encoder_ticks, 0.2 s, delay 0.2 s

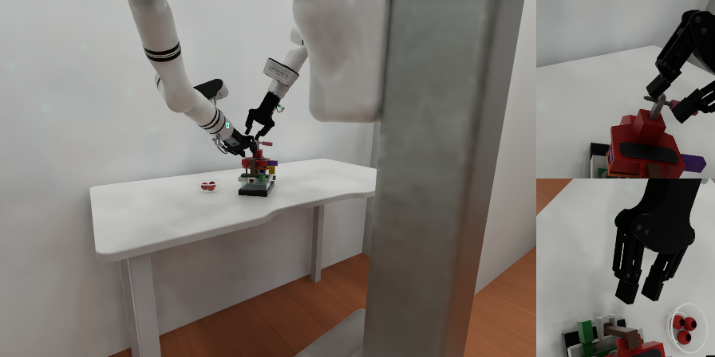R joints 79 93 -147 -101 53 59 -19, 313 86 199, 29 41 -86, 74 48 47, 29. L joints -4 -69 -34 -91 9 -28 119, 260 139 152, 40 -77 -50, -77 -58 28, 30. Camera -428 576 273, 78 -58 -24, -60 -80 0
2946,3109,371,901,2654,2719,1826,29,2008,1266,1658,1010,2147,1724,3402,30

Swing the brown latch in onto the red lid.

2946,3109,371,902,2654,2719,1826,30,2011,1275,1656,1004,2145,1726,3400,30
